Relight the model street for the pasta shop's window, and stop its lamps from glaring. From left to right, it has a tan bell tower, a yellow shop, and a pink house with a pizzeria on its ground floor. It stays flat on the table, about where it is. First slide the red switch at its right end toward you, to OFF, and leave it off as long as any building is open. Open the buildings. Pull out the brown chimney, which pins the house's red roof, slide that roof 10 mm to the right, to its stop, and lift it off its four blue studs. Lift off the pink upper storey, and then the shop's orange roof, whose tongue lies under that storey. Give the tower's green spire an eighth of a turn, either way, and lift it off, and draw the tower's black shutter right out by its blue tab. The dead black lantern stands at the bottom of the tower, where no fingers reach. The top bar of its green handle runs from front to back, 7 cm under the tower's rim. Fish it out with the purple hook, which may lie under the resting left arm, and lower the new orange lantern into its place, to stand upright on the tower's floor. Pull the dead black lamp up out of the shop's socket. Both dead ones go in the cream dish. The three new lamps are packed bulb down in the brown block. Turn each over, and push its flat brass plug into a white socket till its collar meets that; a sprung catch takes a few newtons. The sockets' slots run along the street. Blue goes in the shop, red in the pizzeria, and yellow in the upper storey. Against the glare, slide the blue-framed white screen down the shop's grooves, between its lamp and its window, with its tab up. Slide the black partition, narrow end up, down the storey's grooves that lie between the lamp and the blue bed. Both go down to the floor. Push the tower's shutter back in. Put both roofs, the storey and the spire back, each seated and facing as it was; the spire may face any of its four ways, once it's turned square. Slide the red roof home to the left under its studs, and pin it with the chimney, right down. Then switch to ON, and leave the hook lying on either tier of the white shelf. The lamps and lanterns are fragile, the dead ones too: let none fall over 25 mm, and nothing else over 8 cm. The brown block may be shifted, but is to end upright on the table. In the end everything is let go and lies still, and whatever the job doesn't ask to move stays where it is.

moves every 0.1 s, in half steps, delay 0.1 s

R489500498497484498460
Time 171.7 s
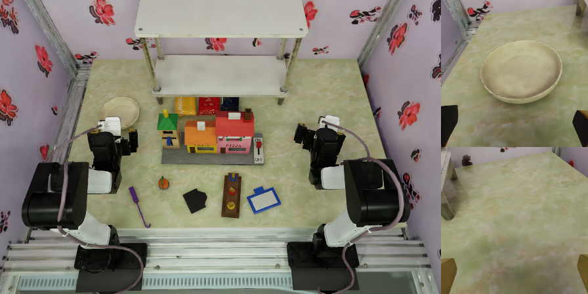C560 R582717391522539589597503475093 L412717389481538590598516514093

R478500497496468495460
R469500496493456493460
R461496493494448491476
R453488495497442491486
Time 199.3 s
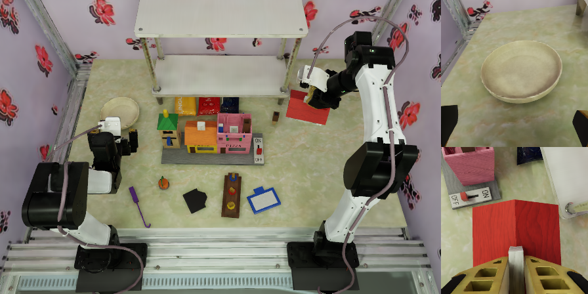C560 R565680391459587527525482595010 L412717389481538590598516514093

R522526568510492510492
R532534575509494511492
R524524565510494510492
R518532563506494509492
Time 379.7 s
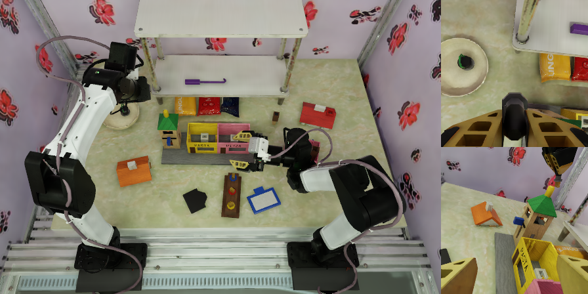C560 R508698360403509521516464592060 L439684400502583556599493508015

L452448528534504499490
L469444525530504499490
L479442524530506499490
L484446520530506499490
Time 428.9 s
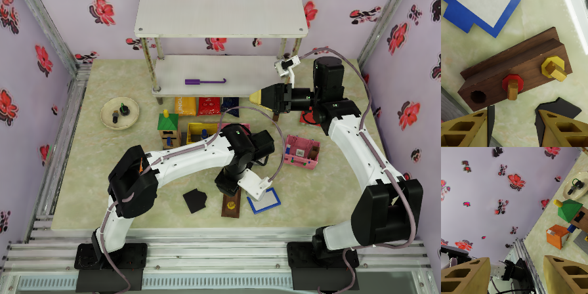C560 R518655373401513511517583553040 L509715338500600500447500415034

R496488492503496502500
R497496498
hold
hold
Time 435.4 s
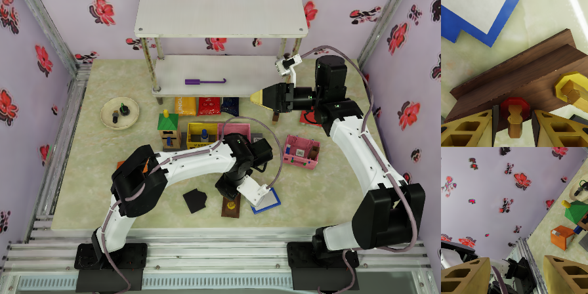C560 R518652371401510509514581556040 L510725339500600501442501418028

hold
L498502499499500502472
L500502500499500502472
L500502500500500500490
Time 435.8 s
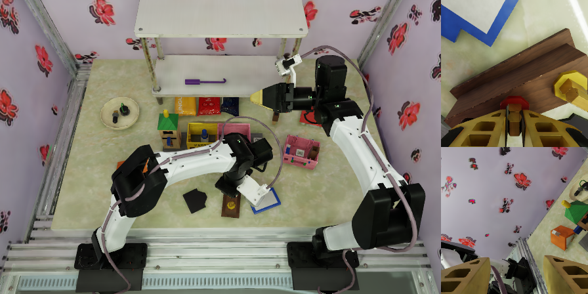C560 R518652371401510509514581556040 L510725339500600500442500418010

L500502500500500500492
L500504500500500500492
L500504500500500500492
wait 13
L500476500
L500448500
L499418502499498497492
L498394503
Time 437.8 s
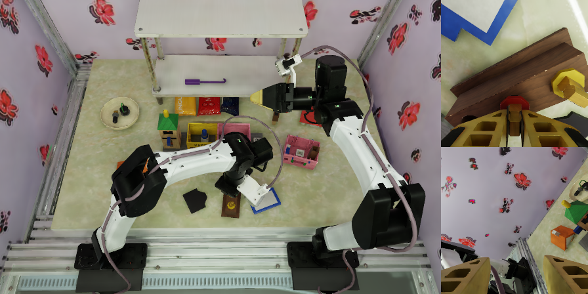C560 R518652371401510509514581556040 L510723339500600500442500418010

L496412502
L497418501502494479492
L498426496501490467492
L496430495500488457492
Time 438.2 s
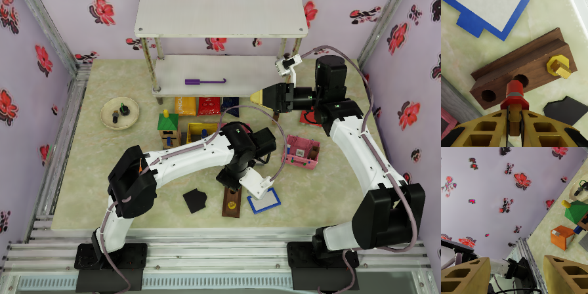C560 R518652371401510509514581556040 L511713340503600502443503418010

L511434502500486447492
L523444506501486442492
L532448507500486440492
L536446508501486435492
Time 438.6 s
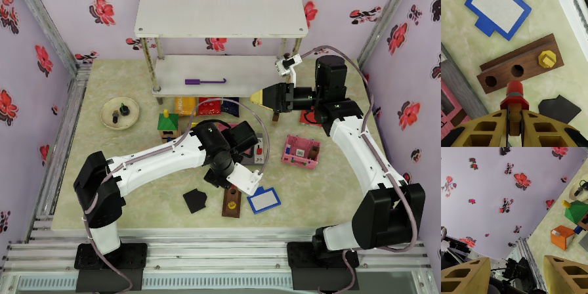C560 R518652371401510509514581556040 L507704338520598504449514415010

L539438510502488433492
L541432511503488432492
L544426513504488430492
L544426513504488430492
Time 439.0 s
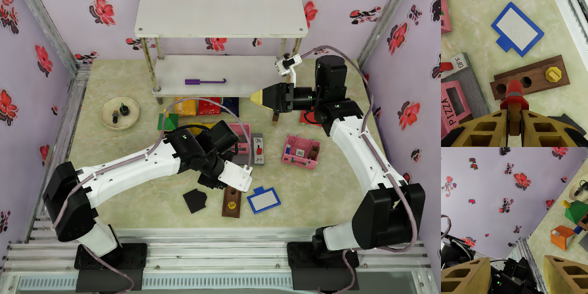C560 R518652371401510509514581556040 L507698337546589508462528412010

L541422514507488430492
L543418515507488430492
L540412515508490428492
L540408515509490426492
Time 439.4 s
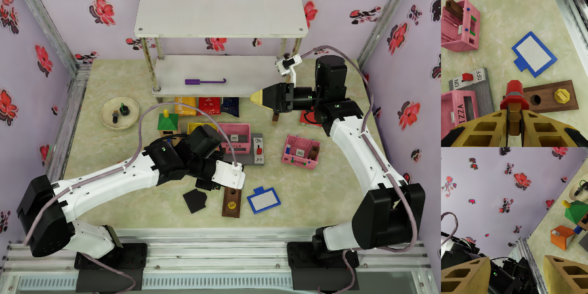C560 R518652371401510509514581556040 L508694337566574514477537410010

L538404516509490426492
L536400515510490425492
L535394516510490425492
L526392518513490424492
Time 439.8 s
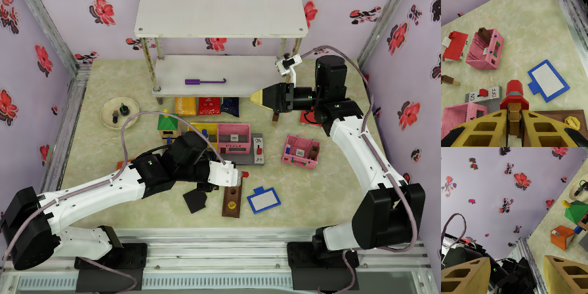C560 R518652371401510509514581556040 L510689337581555520494542409010

L519388518516492424492
L508386517518494423492
L498382518521496423492
L483380518524500422492
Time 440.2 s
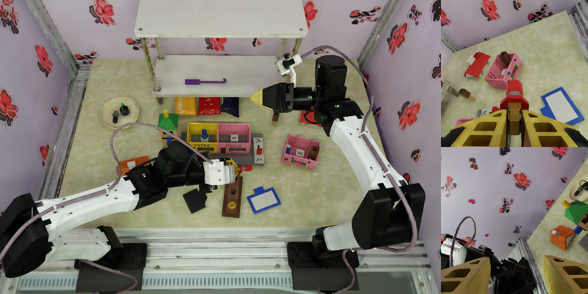C560 R518652371401510509514581556040 L510684338591532527511543410010

L470380516528504423492
R491508474 L452384513534510424492
R481518446 L438386509539514428492
R481518446 L454398500535514442492
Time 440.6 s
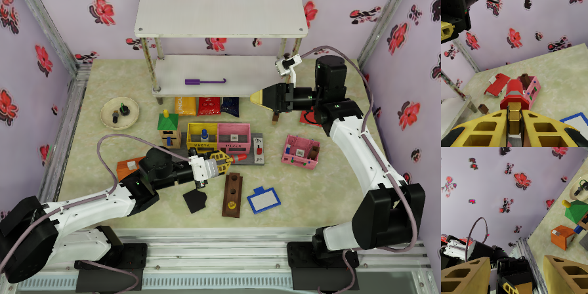C560 R518652370401511509514582555040 L504678343595505531526543414010

R479516438 L464412492533516452492
R483510447509502501500 L470426487530516460492
R482520444506502502500 L467442492528514466492
R485516451506502502500 L468452493525512471492
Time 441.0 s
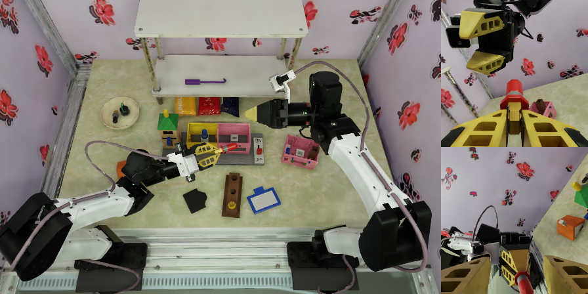C560 R515655361401511507513583554040 L499670344595485528532545417010

R489512463507504500500 L479458488520510477492
R491508470507506500500 L487462487518508484492
R492510476507506500500 L492470487515506488492
R493512478506504502500 L495478494511504491492
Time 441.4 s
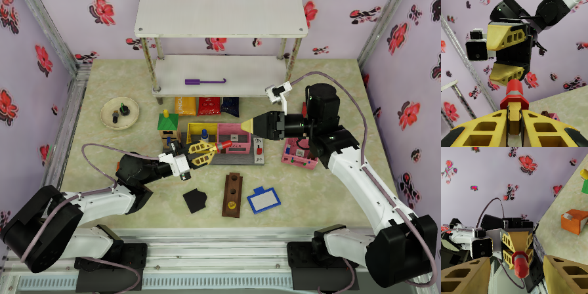C560 R512657353401511506513583555040 L496667344594474523533547418010

R495510482506504502500 L494484498507502493492
R496508485506504502500 L496486499506500495492
R495506482506504502500 L496490502505500496492
R496506481508504503500 L497492501
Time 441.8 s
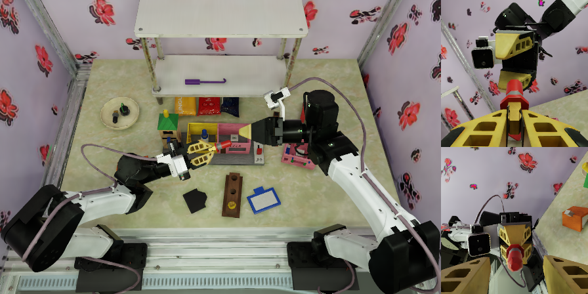C560 R511658350401512506513583554040 L496665343594472521533548419010

R497506486508504503500 L499494502
R500504493506504502500
R499502497506504502500
R499502497506504502500
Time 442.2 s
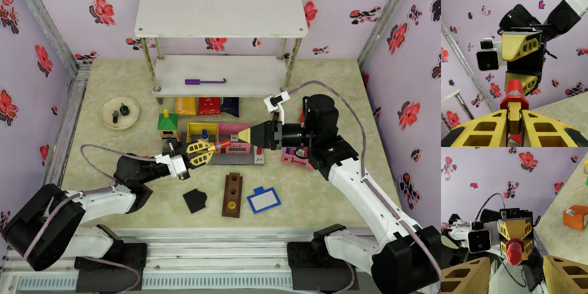C560 R511659348401511507513583554040 L495665343593471521533549420010

R499502497507502500500
R499502497509502501500
R499502497506502502500
R499502497506502502500
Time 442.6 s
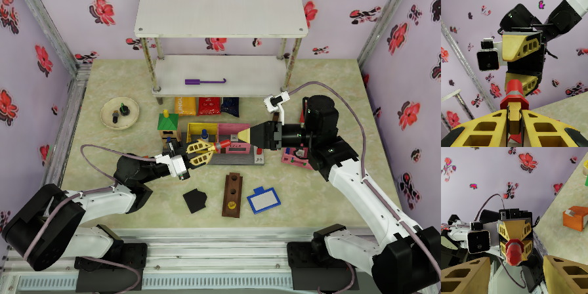C560 R511659348401511508513583555040 L495665343593471521533549420010

hold
hold
hold
hold
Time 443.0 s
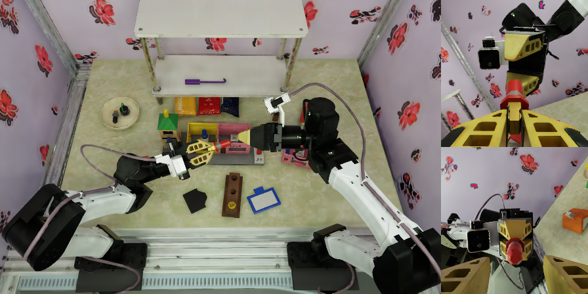C560 R511659348401510508513581557040 L495665343593471521533549420010

R486506493
R475510488
R475510488
R479506495
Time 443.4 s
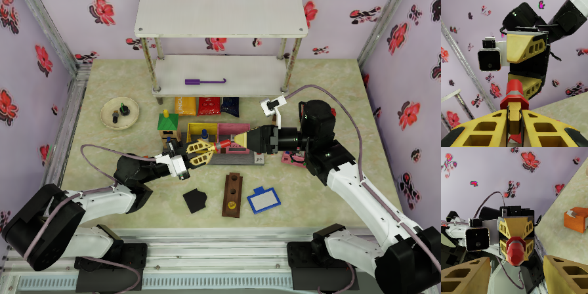C560 R508660346401510506512581557040 L495664343593470521533550420010

R482502502
R482502502
R486504503
R487506505
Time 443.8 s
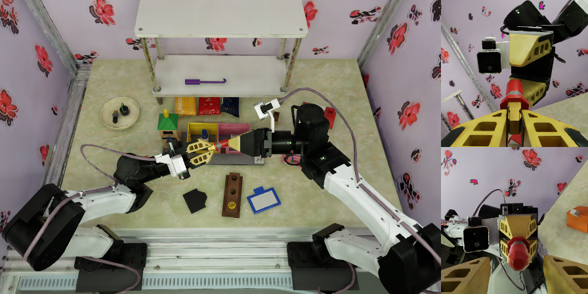C560 R505661344401510506512581557040 L495664343593470520533550420010

R485508504
R483510503
R484512506
R489512509
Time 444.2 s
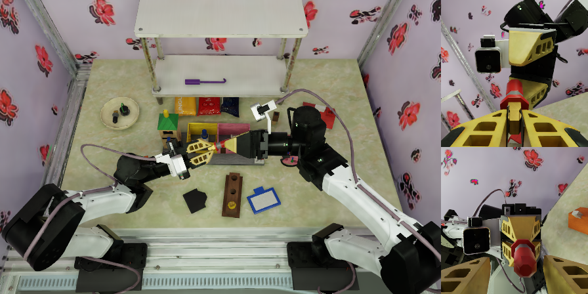C560 R503661343401510507512580558040 L495664343593471521533549420010

R493510510494502498500
R495512511494502498500
R495512511494502498500
R496512509
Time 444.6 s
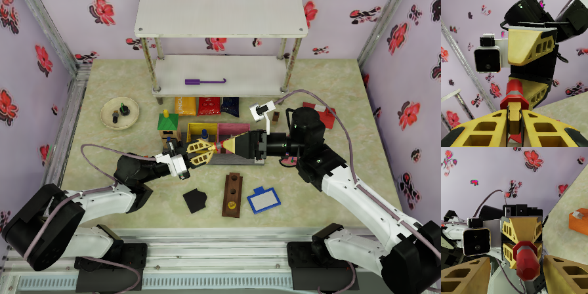C560 R502660343401509507512580558040 L495664343593471521533549420010

R496514509
R496512507
R497508505
hold
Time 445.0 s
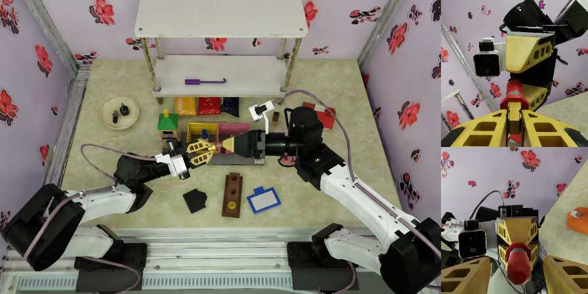C560 R502662345401510508513582556040 L495664343593471521533549420010

hold
hold
R500500500500500500461
R500500500500500500461
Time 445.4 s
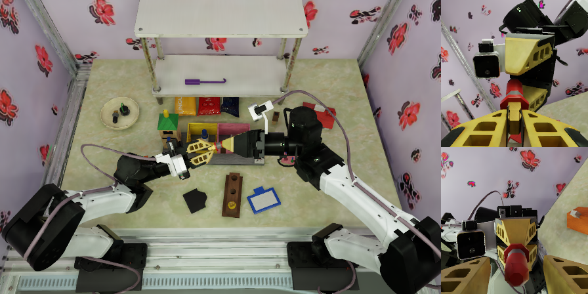C560 R502662345401510508513582556040 L495664343593471521533549420010

R500500500500500500483
R501500498500500500486
R501500498500500500486
R501498498500500500486
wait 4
L500500500500500500526
L500500500500500500526
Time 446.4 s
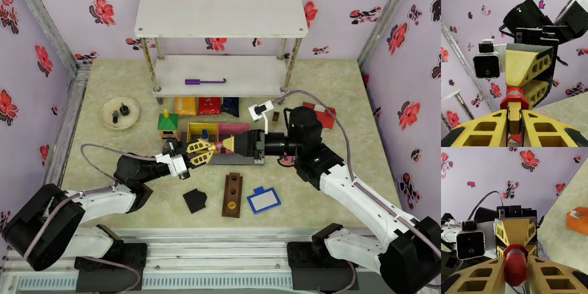C560 R502662345401510508513582556015 L495664343593471521533549420012

L500500500500500500519
hold
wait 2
R520498506499502494490 L476510493
R540496515500504490490 L450518485
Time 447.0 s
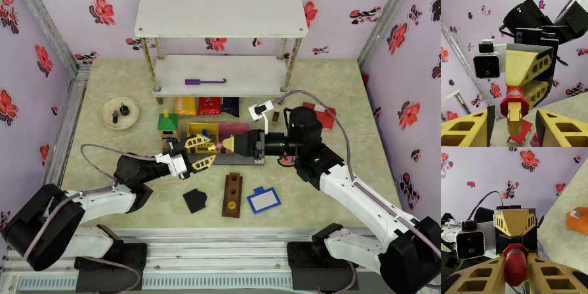C560 R502662345401511508514582556015 L495664343593471521533549420034

R538504523497512479490 L442526458492496509500
R529502525500514471490 L445530424483496518500
R514500512504508473490 L467524427483500518500
R510516517501512467490 L482550437469494527500
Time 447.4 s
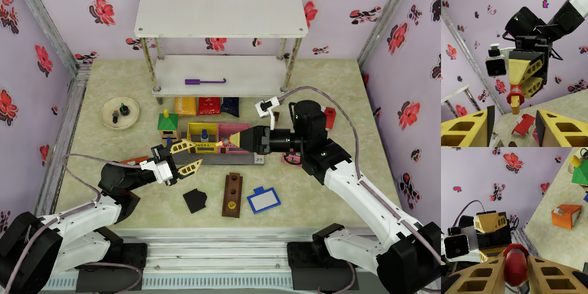C560 R506663349403520514525582552015 L486661336592469524537551422034

R507532522496516459490 L496590456450486541500
R504540529494520452490 L495612468439480551500
R508544534493524449490 L485598475444476551500
R513550538492526448490 L483594500446472555500
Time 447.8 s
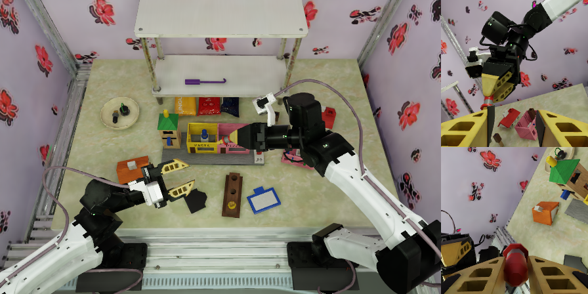C560 R506665351408534520539578549015 L483661325594478526533546418034

R516552540493526447490 L482598512445472557500
R517552546493526447490 L476594518450472556500
R518552548493526447490 L472580517454474551500
R519556554493526447490 L470568519456476547500
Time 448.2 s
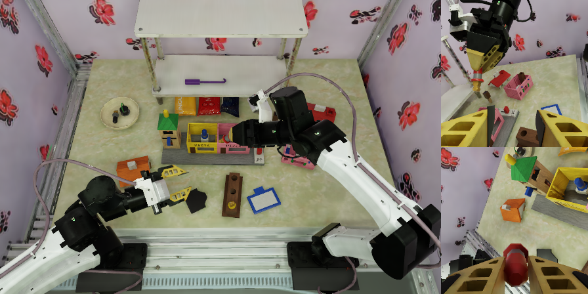C560 R507672357424558529564567537015 L480669324591509540535532412034

R520558560494526445490 L471564521455478545500
R520562567495526446490 L473564523455478542500
R521564572494526448490 L471558524456478540500
R522548553495518461490 L477544516468484529500
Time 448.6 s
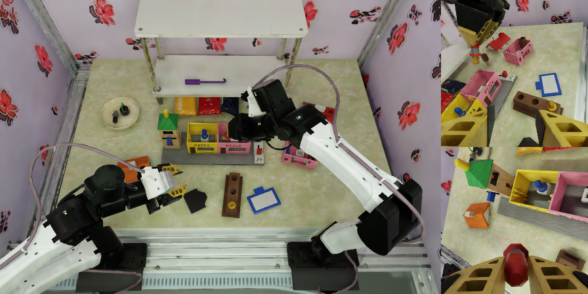C560 R508681365443575534582550526015 L477675327582535545539523411034

R521548555495518461490 L478538514469486527500
R519548557495520461490 L477538513468486526500
R514538551496516466490 L481528514473488523500
R515548553494518462490 L481528514470486523500
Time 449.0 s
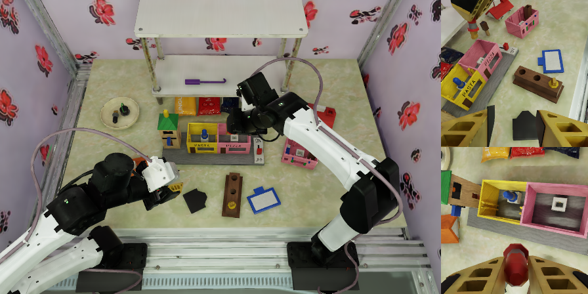C560 R509688374461584536592535518015 L474679330572553545543517411034

R519554557492520458490 L478532511468486526500
R515542549494518467490 L482524509474488521500
R520552550491520463490 L478528511473486523500
R525558548489522459490 L474532509470486526500
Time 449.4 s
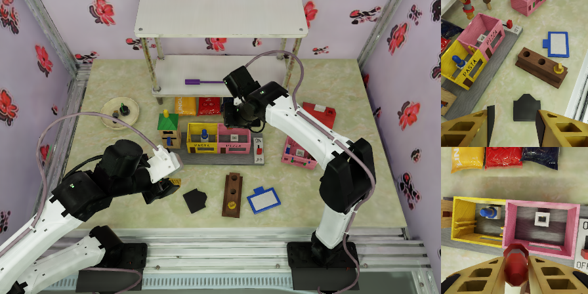C560 R509695383477590537597521510015 L472682333563566541546511412034

R520546545493520464490 L479524510474486521500
R522564532493516468490 L478526511471486524500
R525572517492514473490 L474532509468484526500
R521560512493510478490 L477526506473486523500
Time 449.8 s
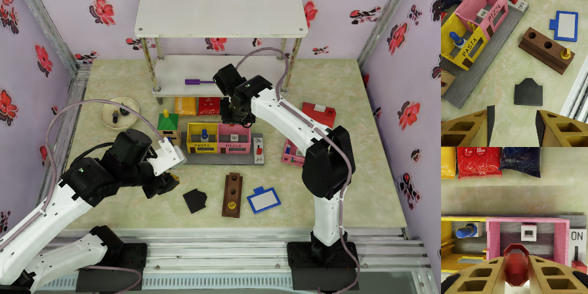C560 R510702390491593536600508502015 L469685336551578536551506414034

R515562510495508482490 L477524506474486521500
R509558508496506488490 L474526502474486521500
R507560507498504492490 L476524503473486523500
R507558504498504492490 L481522499479490517500
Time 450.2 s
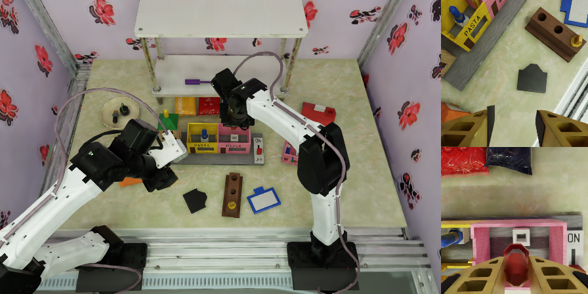C560 R511707391497593535600504500015 L467687338541586530556503417034

R507556504497502491490 L485518494483494510500
R505548506498502492490 L487514491488496507500
R505548506498502492490 L491510492491496503500
R508550503497502491490 L495508494493498503500
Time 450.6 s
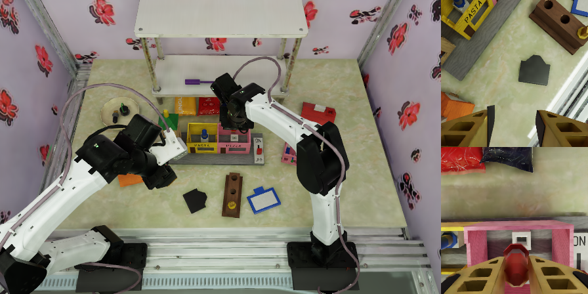C560 R511712391497593536600504499015 L465688338536589527558501418034

R508550503497502491490 L496508495493498503500
R508550503496502492490 L496508495493498503500
R508548503496502492490 L497506498
R508542503496502492490
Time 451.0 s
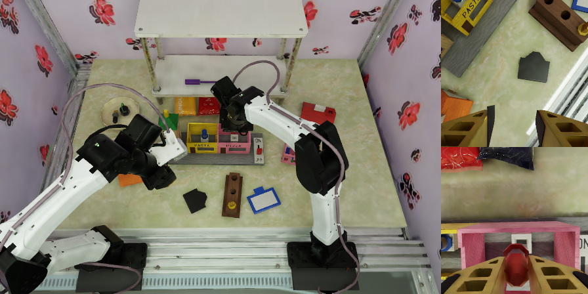C560 R511715391497593536600504499015 L465689338534591525558500419034

R508536503496502492490
R509534501496502492490
R510534500496502492490
R511534498496502492490
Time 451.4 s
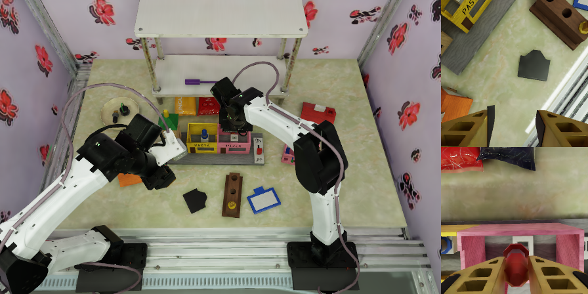C560 R511715391497593536600504499015 L464689338534591524559500419034

R511534498494502491490
R510528500496502492490
R507516500497502493490
R506504499
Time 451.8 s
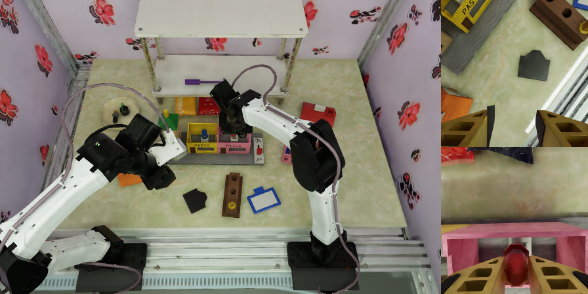C560 R512720391499594534600501499015 L464689338534591524559500419034

R504498501
hold
hold
hold
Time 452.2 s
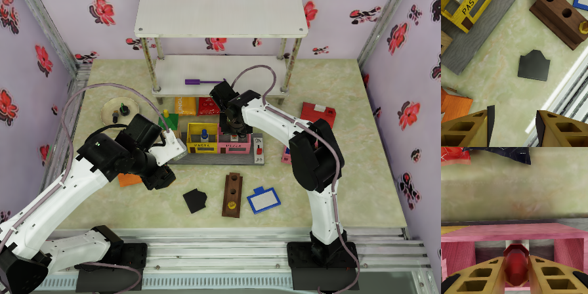C560 R512720391500594535600500499015 L464689338534591524559500419034

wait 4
R502502497
R502506497498500499490
R501510498
R501516498497500498490
R501518498
R501518498495500497490
R501514498
R500508500
R499508502502500501490
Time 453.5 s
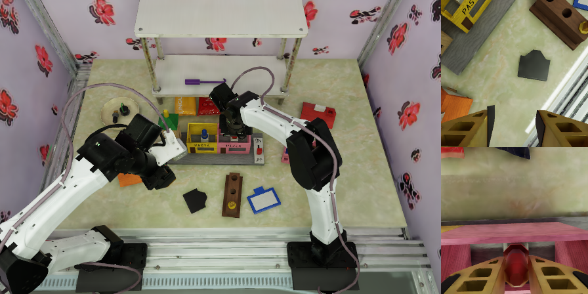C560 R512722391502594533600499498016 L464689338534591524559500419034

R499512502
R501514498503500502490
R499518497506500502490
R501520498508500503490
R500514500508500503490
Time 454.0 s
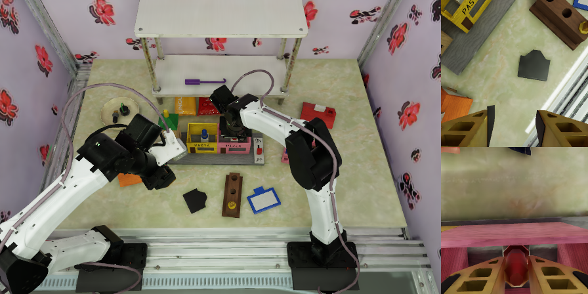C560 R512725391502594533600499498016 L464689338534591524559500419034

R500506500
R500506500
R500506500
R500506500
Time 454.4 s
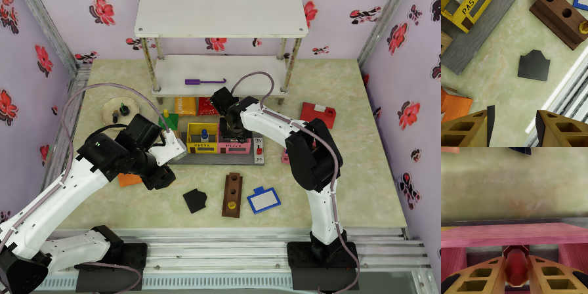C560 R512725391501594535600499498016 L464689338534591524559500419034

R500506500
R500506500
R500506500
R500506500
R500506500503500502516
R500506500503500502516
R500506500503500502514
R498498503
R496494507
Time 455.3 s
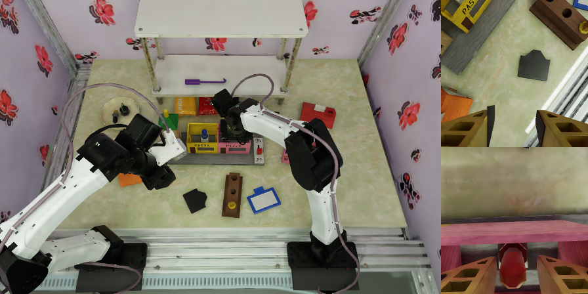C560 R513727390502594534600499498030 L464689338534591524559500419034

R495492504
R499462502
R501436498500500500500
R507406493500494500500
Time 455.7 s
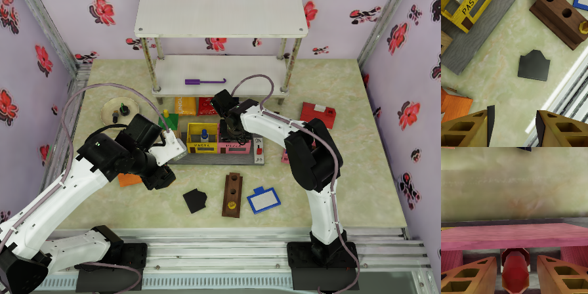C560 R513727391501593535600499498030 L464689338534591524559500419034

R511378491502488501500
R522394471500472500540
R528420456498458499540
R530454445497448498532
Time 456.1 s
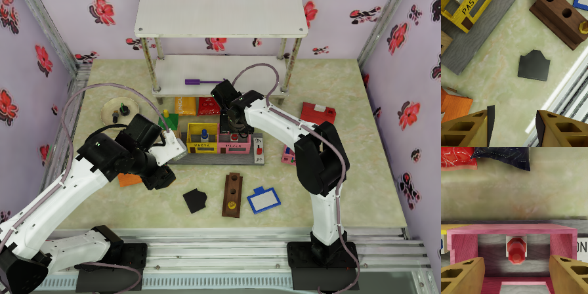C560 R513714390498592539600501503059 L464689338534591524559500419034

R533480440492442497512
R529492443492438497507
R519486450497436501500
R513482456499436504500
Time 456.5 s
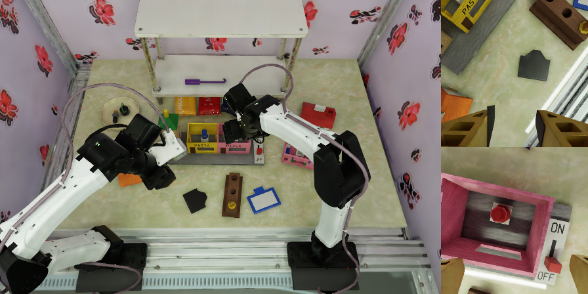C560 R519712381493594534596497526081 L464689338534591524559500419034

R510482456501434506500
R509488458503434507500
R510494456503434507500
R509496455502434508500
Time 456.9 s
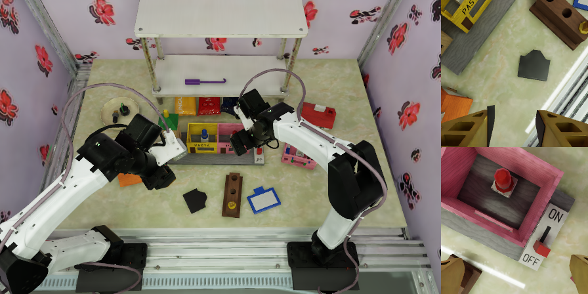C560 R524713374486595530586496551081 L464689338534591524559500419034

R508496457502434508500
R509498455502434508500
R508500452502434508500
R509500451502434508500
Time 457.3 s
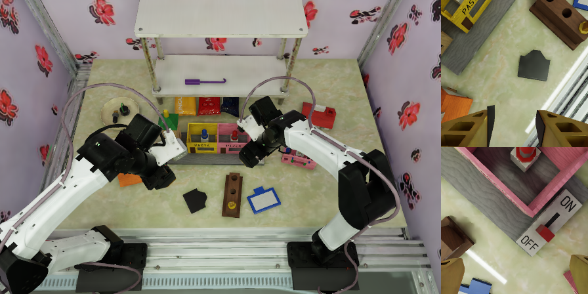C560 R528715367480595523570497572081 L464689338534591524559500419034

R510500449500432510500
R509500448500432510500
R511502445500432510500
R512504440499432509500
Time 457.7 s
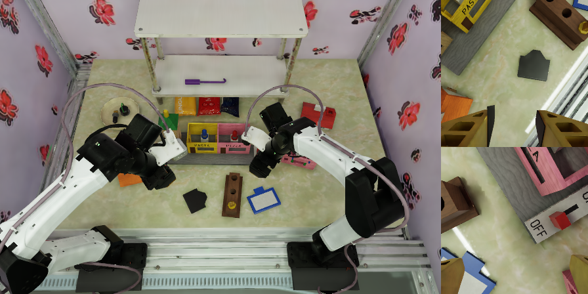C560 R532718361474595517548497588081 L464689338534591524559500419034

R513504439497434508500
R514504437494434508500
R514504432494434508500
R518506427493434507500
